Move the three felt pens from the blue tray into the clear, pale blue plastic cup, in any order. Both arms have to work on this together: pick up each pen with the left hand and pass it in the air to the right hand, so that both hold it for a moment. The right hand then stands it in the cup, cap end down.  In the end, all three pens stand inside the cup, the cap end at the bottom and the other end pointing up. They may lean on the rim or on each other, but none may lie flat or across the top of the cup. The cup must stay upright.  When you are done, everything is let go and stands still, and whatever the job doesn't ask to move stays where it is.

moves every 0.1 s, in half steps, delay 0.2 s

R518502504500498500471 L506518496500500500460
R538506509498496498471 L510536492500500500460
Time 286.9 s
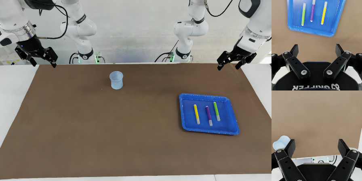C553 R400628379500600506400500508089e400582492 L613636383496600505401496491089e607583497

R564510513494488496472 L518560486500502500460
R586514518488480492487 L524578482498506500470
R600514524482472486500 L528588481496508498485
R601512534476464484500 L530592483496510498494
R597510542474458481500 L530590485496510498500
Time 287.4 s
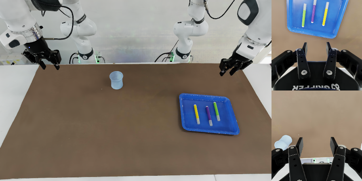C553 R408630378501600504400501503060e401582493 L615643381496600505400496491046e607584496

R595510544474456481500 L530588487496510498500
R593512546474456481500 L532586485496510496500
R593514542474458481500 L532586485496512496500
R595514540472458481500 L532588485496512496500
R595514540472456481500 L534588485496512496500
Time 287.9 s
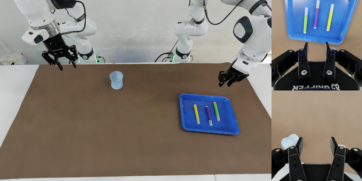C553 R426632381512599492403510477060e401580504 L620660377496600504400496496043e608584494

R595514540472456481500 L534588485496512496500
R593512540474456481500 L534586483496512496500
R593512540474458481500 L532586483496512496500
R593510538474458479500 L532586483496510496500
R593510538472458479500 L532586483496510496500
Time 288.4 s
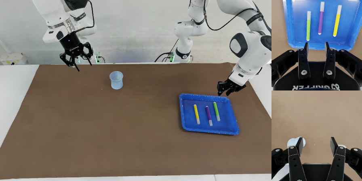C553 R443635385527595483414515451060e400580514 L625677374497600503400497502043e609586489

R591510538472458481500 L532586483496512496500
R587508538474460481500 L530584483496510496500
R579506536476462484500 L526576485496510496500
R557500529480472486500 L518556488496508498500
R548498525484480488500 L514546492496506498500
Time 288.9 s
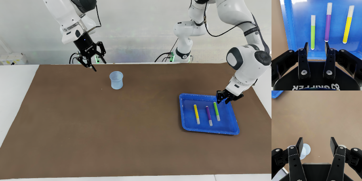C553 R461638389542588479432515428060e398580518 L630693371499600502400499507043e610588483

R540496523488484490500 L512536494496504498500
R532494523490488492500 L510528496
R530494521490490492500 L510526496
R528494519492492492500 L508524496
R524494518492494494500 L508522496
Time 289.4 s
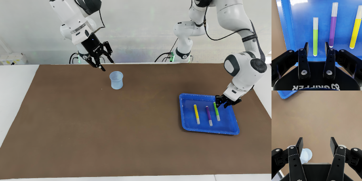C553 R469639391548585479441513420060e398580518 L632702370500600501400500508043e610590478

R524494518494494494500 L506522496
R524494518494494494500 L506522496
R520494516494496494500 L506516498
R520494514494496496500 L504516498
R522496514494498496500 L504516498
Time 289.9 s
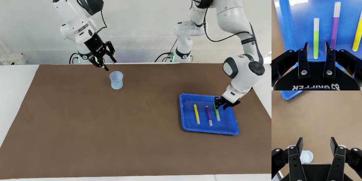C553 R473640392549584479444512418060e397580518 L632705370500600501400500508043e611591477

R520494514496498496500 L504514498
R516494512496498496500 L504510498
R512494512496498496500 L504506498
R510494510496500496500 L504504498
R510494510496500496500 L504502498
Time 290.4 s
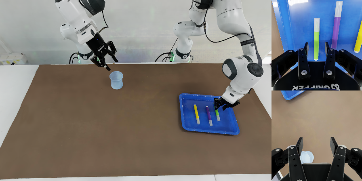C553 R475640393550584479444512418060e397580518 L632708370500600502400500509043e611592476

R510494510496500496500
R510494510496498496500
R510494510496498496500
R508494512 L496498500
R506494510 L496498500
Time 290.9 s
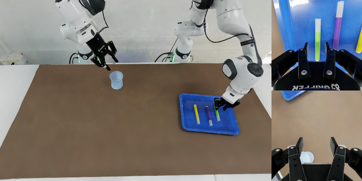C553 R475640393550584478444512418060e398580518 L633708370501600500400500510043e611592476

R506494510
R506494510
R506494510
R504494510
R502494510
R500496508
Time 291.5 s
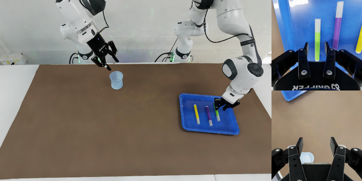C553 R476640393550583478445512418060e397580518 L633708370500600500400500510043e611592476

R500496506
R500496506
R500498504
R500498504
R500498504
R500496504
R500496504
R500496504
R500498504
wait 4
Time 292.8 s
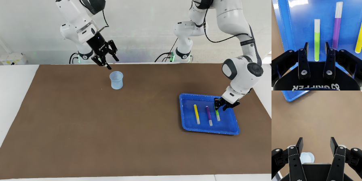C553 R476639394551583477445511417060e397580520 L633708370500600500400500510043e611592476

L500516502
L500532502
L500542500
L500550498
L502548494
L502544492
L502536490
L502530488
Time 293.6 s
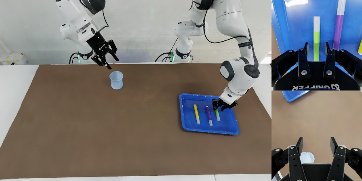C553 R476639394551583477445511417060e397580520 L632713371500600500400500509043e611592475

L502526488
L502524488
L502522490500502500460
L500522490500502500460
L500520490500502500460
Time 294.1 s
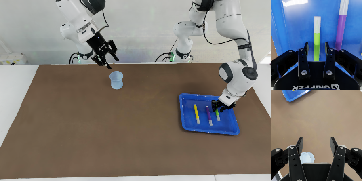C553 R476639394551583477445511417060e397580520 L633716371500600500400500509043e611593474

L500518488500502500474
L502516488500502500486
L502516488500502500486
L502516488500502500486
L502516488
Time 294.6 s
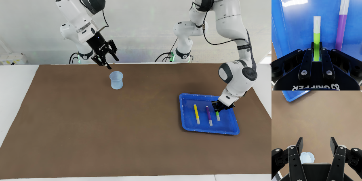C553 R476639394551583477445511417060e397580520 L633717371500600500400500509015e611593474

L500498488
L500478488
L490450492
L480424498
L478424504
L462420515508490504490
L448424523512482506490
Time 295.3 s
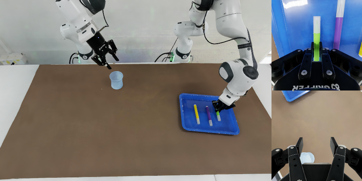C553 R476639394551583477445511417060e397580520 L631713370500600499401500511014e610592475

L433432527518470508490
L423438526522462510490
R514504502 L421442526524456512490
R526508503 L423446524524454514490
R546514507498496498500 L427446525526452515490
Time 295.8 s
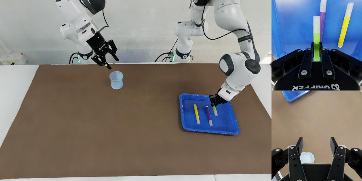C553 R476639394551583477445511417060e397580520 L620702374494600506400494497014e609590480

R560520507498494496500 L429446527526452515490
R570524505496490496500 L427444527526452515490
R574528501494488496500 L427444527526454515490
R574530497494486496500 L425442527528454513490
R574530497494486494500 L425442529528454513490
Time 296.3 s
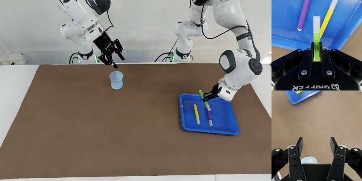C553 R485641397554581477449510415060e397580519 L606695378479596517407485468014e607589480

R576530498494484494500 L425442529528452513490
R576528498492484496500 L425442529528452515490
R576528498492484496500 L427442531528454515490
R578528498492484496500 L427442531528454513490
R580526498492484494500 L427442533528454513490
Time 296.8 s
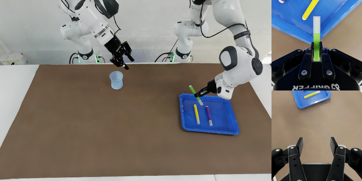C553 R498645400559577478458507410060e400580515 L591687382463590523422483440014e607589481

R580526496492484494500 L425442535528454513490
R582526494494484494500 L425444539528454513490
R584524492494484496500 L425448545528454513490
R586524488492484494500 L423452548528454515490
R590524484492484494500 L421456550530454515490
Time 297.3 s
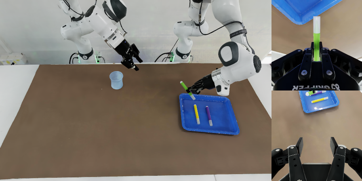C553 R510650402564574480467504406060e403580510 L577679385447582523445487418014e606588484

R586528480494486496500 L419462548526458513490
R585528476496488496500 L415468546524460510490
R577526474498492496500 L415476542518470506490
R567522473 L421480540512478502490
R553516475 L443486533508486500490
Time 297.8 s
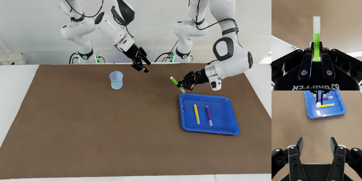C553 R522654403568571483475500403060e409580504 L561672390433572519469496405015e605585490

R546512477 L453488529506492498490
R542510479 L461488525504494498490
R538508481 L468490521504494498490
R536510481 L470490519502496498490
R534510481 L472490519
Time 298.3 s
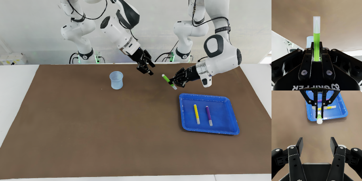C553 R528657401568571483476500403060e413582499 L551671393431570518474499403014e604584495

R532510481 L476490518
R534508481 L478490518504496498490
R534508481 L478490518504496496490
R532508483 L484490516502496496490
R532508483 L482490516502496498490
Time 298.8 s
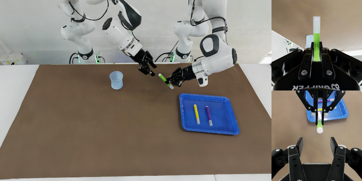C553 R531658401568571483476500403060e414582498 L546671395431570518474499403015e603584495

R532510483 L482490518
R530508483 L486490518502496498490
R526506483 L490490516502496498490
R524506482 L492488514502494496490
R522504484 L494488514502494496490
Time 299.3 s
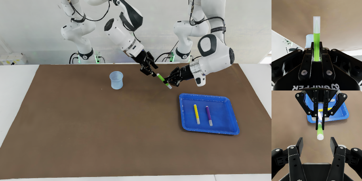C553 R532659401568571483477499403060e416583497 L544671395431570518474499403015e603584495

R522504484 L494488514502496498490
R520504484 L496488514
R520504484 L496490514
R520504484 L496490514
R520504484 L496490514
R520504484 L496490514
R520504486 L496490514
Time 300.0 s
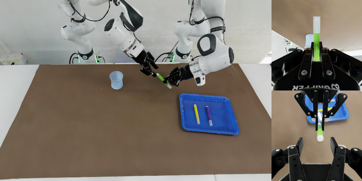C553 R533659400568571483477500403060e416583496 L544671395431570517475499403015e603584496

R516504490 L496490512
R510502494 L498492510
R504500498 L500496506
hold
R500498502
